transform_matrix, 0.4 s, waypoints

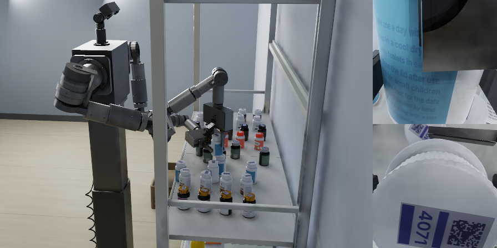R 523 -111 182, 1 0 -100, -65 76 0, 66. L 520 -106 143, 55 -82 -13, -83 -56 2, 51. Camera 558 -1776 867, -10 93 -34, 99 10 0
right matrix: -0.759 -0.651 0.007 0.523 -0.651 0.759 0.002 -0.111 -0.007 -0.003 -1.000 0.182; gripper: 0.066
left matrix: 0.086 -0.829 0.552 0.520 -0.101 -0.558 -0.823 -0.106 0.991 0.015 -0.132 0.143; gripper: 0.051

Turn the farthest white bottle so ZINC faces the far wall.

right matrix: -0.299 -0.954 0.008 0.522 -0.954 0.299 0.005 -0.110 -0.008 -0.006 -1.000 0.183
left matrix: 0.086 -0.829 0.552 0.520 -0.102 -0.559 -0.823 -0.106 0.991 0.015 -0.132 0.143; gripper: 0.041
